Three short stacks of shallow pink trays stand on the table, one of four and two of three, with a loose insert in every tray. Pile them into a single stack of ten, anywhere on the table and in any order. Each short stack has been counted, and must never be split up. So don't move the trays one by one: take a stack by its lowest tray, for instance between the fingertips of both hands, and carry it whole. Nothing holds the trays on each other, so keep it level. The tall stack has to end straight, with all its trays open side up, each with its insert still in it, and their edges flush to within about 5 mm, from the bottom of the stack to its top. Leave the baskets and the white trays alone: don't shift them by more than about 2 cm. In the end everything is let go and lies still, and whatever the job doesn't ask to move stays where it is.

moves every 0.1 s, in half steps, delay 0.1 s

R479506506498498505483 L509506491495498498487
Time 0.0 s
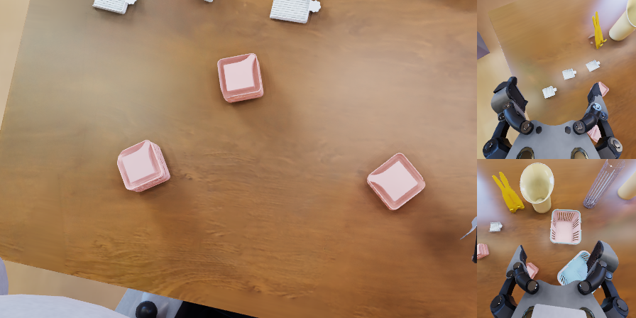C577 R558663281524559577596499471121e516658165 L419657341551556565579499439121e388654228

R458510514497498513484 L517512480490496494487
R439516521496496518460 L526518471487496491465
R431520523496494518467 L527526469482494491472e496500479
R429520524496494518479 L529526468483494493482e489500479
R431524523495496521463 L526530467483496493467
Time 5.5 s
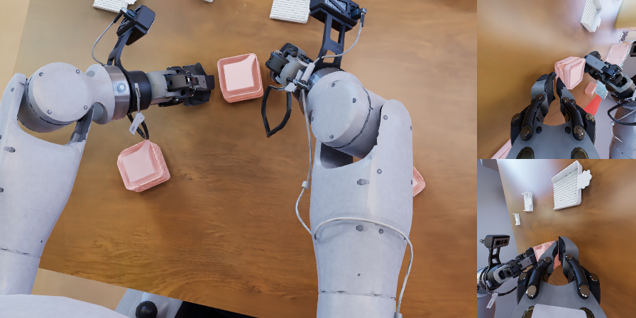C577 R476715314451566557569570479000e503654201 L452716304566571525572431504000e396654213

R495520498 L509516500
R495512498 L504510500
R490506498 L507506501
R488502499 L510504502
R487502497 L512502501
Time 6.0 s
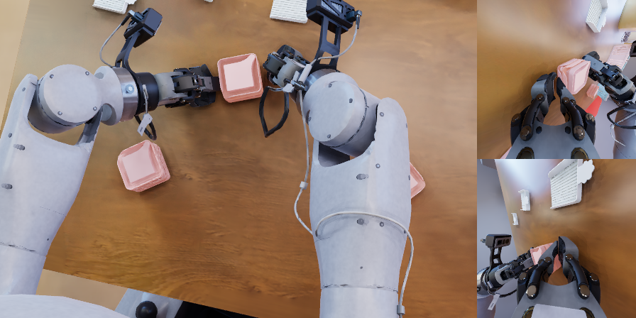C577 R474718315451566557569570479000e504654203 L454719305566571525572431505000e397654214

R487502497 L510502502
R487502496e509502496 L508500503
R488502495e511502495 L507498501
R493502495 L507498501
R494500496 L506498499
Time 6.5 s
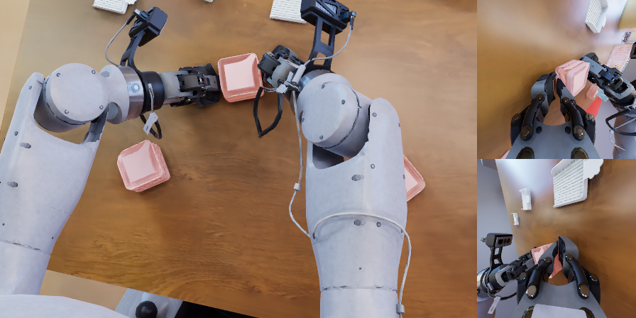C577 R473718315451566557569569479000e505654202 L455719305566571525572431505000e397655214

R492500497 L506498499
R492500497 L506498499
R492500497 L504498500
R492500497 L504498500
R492500497 L505498497
R492500497 L505498497
R494492496 L505488497
R494482496 L506480499
R499470494500502500500 L510466497
R503464487 L514460493499504498500
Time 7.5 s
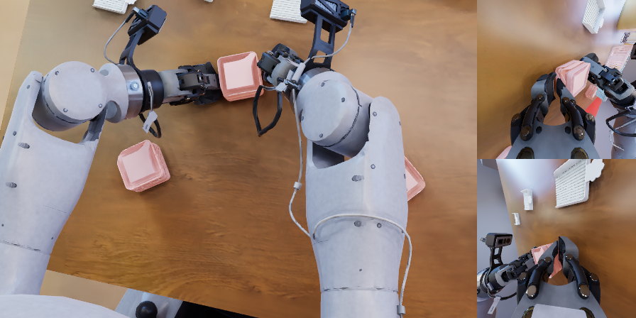C577 R473715314452566557569569478000e505655200 L455716305566571525572431505000e398655214

R519458475500510500500 L529454486499514498500
R534456465500518500500 L541450479502520499500
R545468455501522502500 L551458477504524498500
R549480451501524502500 L555470472501526497500
R547488450501524502500 L554478473501526497500
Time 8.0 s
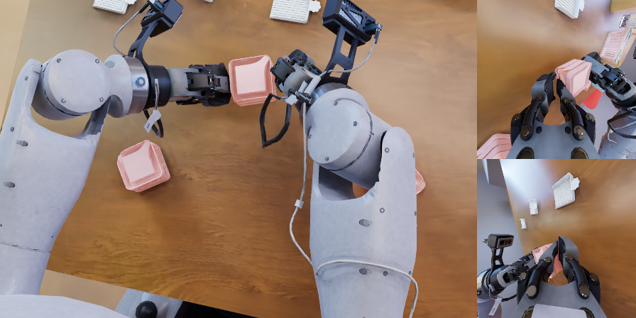C577 R483705307462566564565569467000e503658188 L464708300569571514572431494000e397655216

R547490450501524502500 L554482473502528499500e489502532
R548494449498524501500 L557486471502528499500e487502538
R548496449498524501500 L556488470500528500500
R547498447499526503500 L558490469499528498500
R549500446501526502500 L562492467501528497500
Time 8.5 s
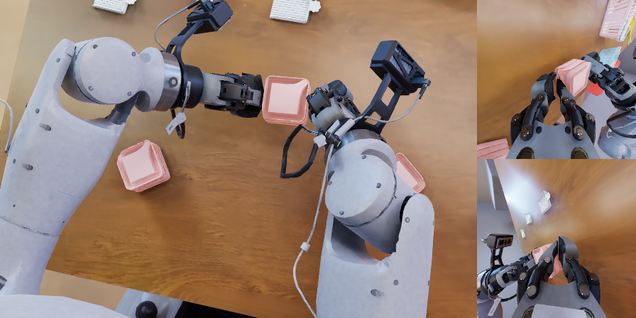C577 R497703296478566572555569454000e499659172 L477705293570571498569431477000e397655225

R546500448498524501500 L558492469499528498500
R546500448498526501500 L559492466499528498500e504496549
R548498449501528502500 L562492467501528497500e504494552
R543500447499524503500 L557496467500528500500
R543500447499524503500 L559494466500528500500
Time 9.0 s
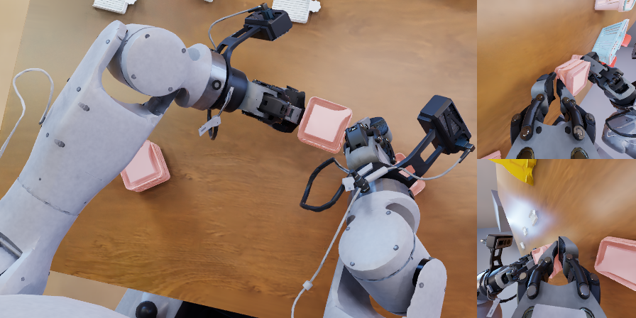C577 R509703284494566575545569443000e494656161 L490705286568571483562431463000e400654234

R548500449501528502500 L563494464499530498500
R543502452499526503500 L559496466499528498500e527486549
R542502450499526503500 L561496465499526498500e528482551
R539502454501524502500 L557498467500526500500
R533504459501520502500 L549498469499524498500
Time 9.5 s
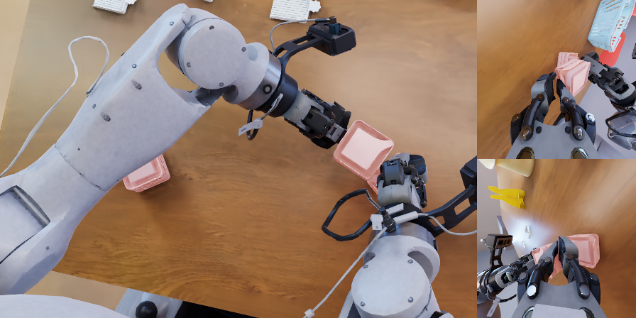C577 R523703271513566574529569433000e486652152 L505705278561571466551431448000e408651245

R521502471501514502500e495490480 L538496477499518498500
R516504479501512502500e502494481 L530500480499514498500
R514504479500510500500 L529502481499512498500e516484528
R512506483501508502500 L525502483499510498500e512486528
R507504487501506502500 L520502486500510500500
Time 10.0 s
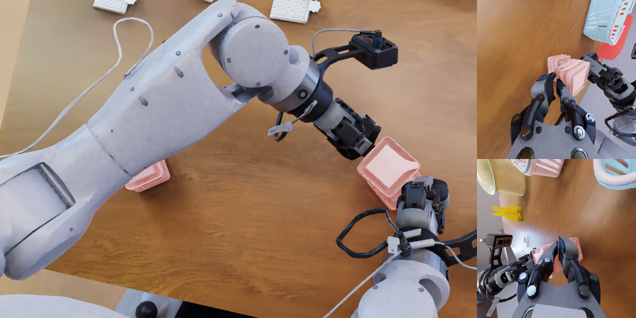C577 R529704265522566572521569431000e484649148 L512706274557571459544431442000e415647251

R504504491501506502500 L518500487500506500500
R504504491e506498490 L518498487499506498500
R504502491501504502500e512500487 L516498487499506498500
R504502491500504500500 L516500487499506498500e509488518
R503502492500504500500 L517500489499506498500e508486521
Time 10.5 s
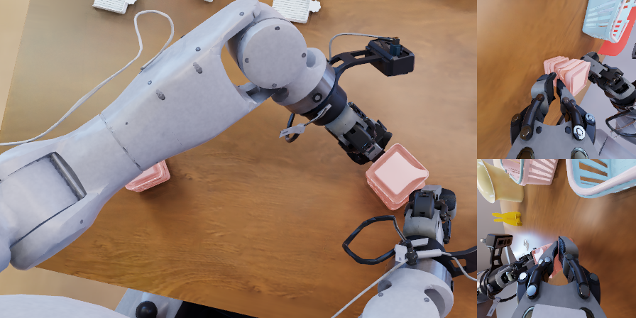C577 R532706262525566571517569430000e484649147 L515707272555571456541431440000e418645254

L510498493
R496498502 L506496495
R496498502 L505494493
R496498502 L505494493
R496498502 L506494495
R496498502 L506494495
R496498502 L505496493
R496498502 L505496493
R496502500501502502500 L504500494499504498500
R495508498501504502500 L503504492499506498500
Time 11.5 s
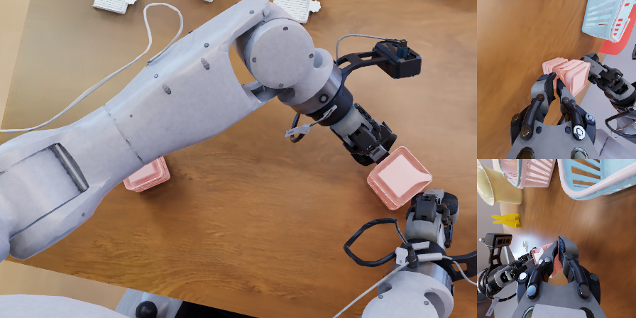C577 R532706261526566570516569429000e484648146 L516708272554571455540432439000e419644256

R493508499 L503504492
R493508499 L504504494
R493508499501502502500e510500493 L504504494497504499500
R493510499e513502494 L504506494e504492512
R494510501 L504506494e499494512
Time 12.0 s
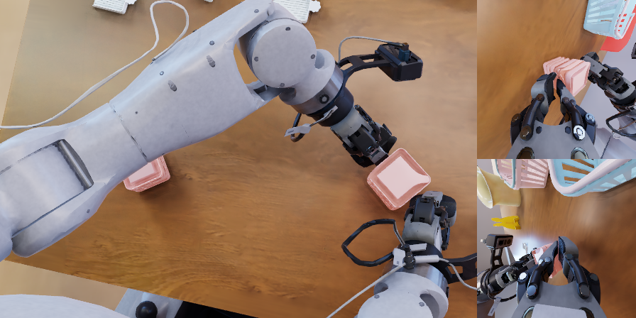C577 R532708261528566570513569429000e483648146 L516709271553571454539431439000e420643257

R493506504 L503504496
R494500505
R494500505 L503498496
R494500505 L503498496
R494498505 L503498496
R493498504 L503498496
R493498504 L503498496
R494498505 L503498496
R498500501 L500498500
R503500496 L497500504
R509496491 L492496511
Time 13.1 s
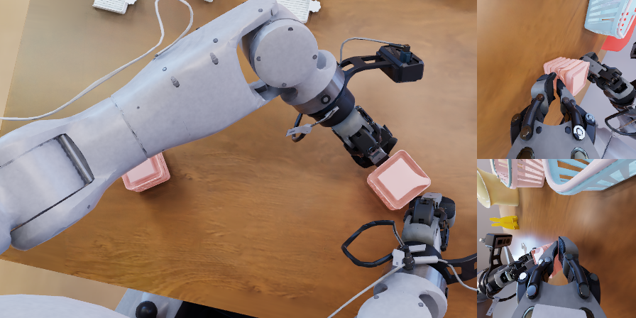C577 R532709260527566570513569429000e484648145 L516710271553571453538431438000e420642259

R515494486 L487492515
R513466478 L479466520
R504442473 L470440521
R479432475499490498500 L459432516501492497500
R456436475499480498500 L447438511501484497500e406518500
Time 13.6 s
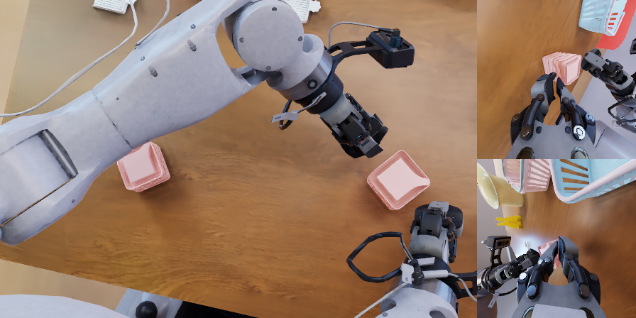C577 R531699256525566571515570430000e486645140 L510700275554570454539430440000e412643259

R445450480497470499500 L440454501499480498500e397516495
R441462485496464500500 L438466497500480500500
R441470489496462497500 L436476494500478500500
R438476493496462497500 L436478496500476500500
R435484499497462499500 L433486495500476500500e409502470
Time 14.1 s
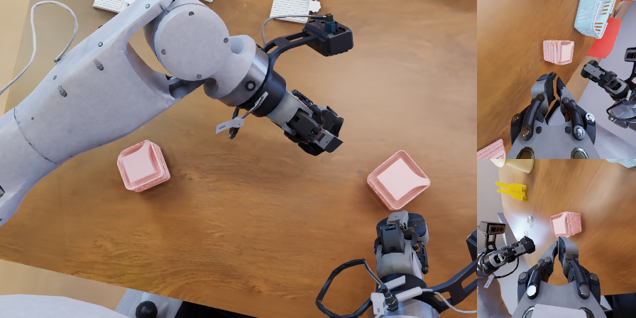C577 R515690253502568573535568436000e495643131 L496690274563570465550430449000e390647254

R435486504497462499500 L432490494499478498500e410496467
R435488508497462499500 L427496492498478501500
R435490512497462499500 L428498494498476501500
R436494516499462498500 L428500494499476498500
R436500516499462498500 L427502492499476498500
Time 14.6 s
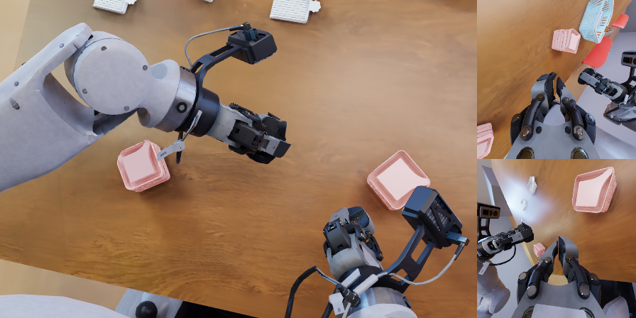C577 R496688255476570567554567449000e507646134 L479688273570568478558428461000e370646243

R437502518497462499500 L425504493498476501500
R437502522497462499500 L427506492498476501500
R439502526499464498500 L425508493498476501500
R439504526499462498500 L426508490496476502500
R439504526499462498500 L425508493498476501500
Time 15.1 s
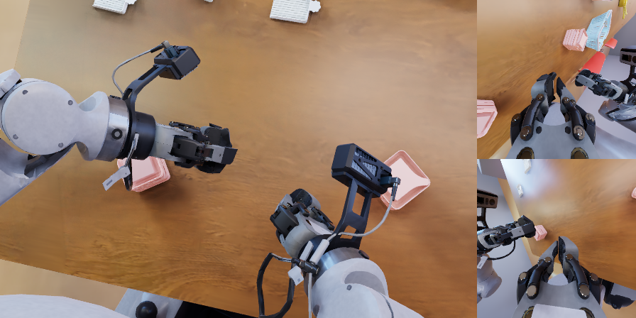C577 R478689259454571553567567468000e517653148 L462689272574567493564427476000e354640226

R441506529499464498500e512526581 L426508490498476501500
R440506532500464500500e506522584 L424512491496476502500e468462418
R439506535498464501500 L426512490498476501500e476460416
R441508534498464501500 L427514492498474501500
R439510535500464500500 L426516490496474502500
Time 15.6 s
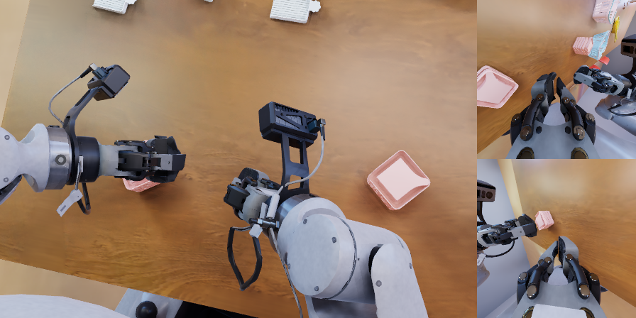C577 R462691264438572533573567491000e520658169 L444691270574567509567426491000e346630208

R441514534498464501500 L427520492498474501500
R441516534498462501500e510492605 L428520491497476499500
R444520535498464501500e509484607 L428526491496476500500
R449526537499464498500 L429530493496474502500
R470516524499478498500 L454522494499484503500
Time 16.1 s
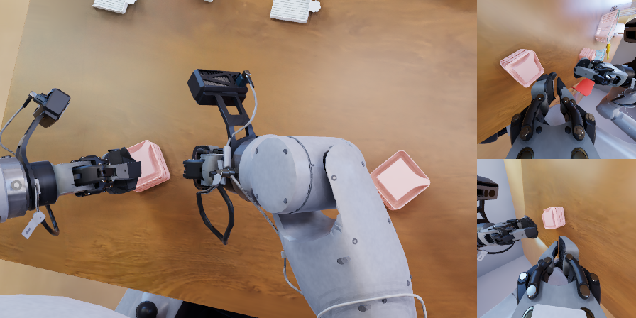C577 R446696271430571508571569515000e520656191 L428696268571566524566426507000e345621193

R475512521499482498500 L463522494498488501500
R470520517497480499500e500478563 L463522498498486501500
R470520520498480501500e500474567 L460528496496484502500e516494470
R488516517501486497500 L474516497500490500500e513498478
R491514513501490497500 L479516497501492502500
